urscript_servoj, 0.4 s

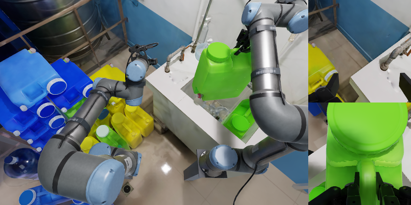R joints -94 -95 -72 -109 113 -106, 489 -377 417, -6 40 -92, 99 15 0, 24. L joints -102 -75 -126 -20 96 -18, 490 98 333, 75 -4 -65, 7 -99 15, 87. Camera -165 23 1082, 46 2 -89, 2 -100 -1
servoj([-1.6493, -1.6576, -1.2603, -1.9027, 1.9725, -1.8438]) # right
rq_move(187) # right
servoj([-1.7754, -1.3109, -2.1960, -0.3511, 1.6838, -0.3106]) # left
rq_move(0) # left

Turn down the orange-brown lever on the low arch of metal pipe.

servoj([-1.6694, -1.7581, -1.0945, -2.1448, 1.8774, -2.3544]) # right
rq_move(254) # right
servoj([-1.9819, -1.4934, -2.1618, -0.1460, 1.8179, -0.3669]) # left
